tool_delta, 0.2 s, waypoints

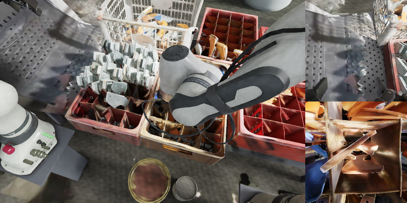R 79 648 325, 7 100 -2, 95 -8 -29, 50. L -444 348 604, 12 90 42, 95 2 -31, 88. Camera 718, 0 85 53, 100 0 0

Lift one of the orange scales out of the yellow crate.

R501496505504500500501 L500500500500500500501
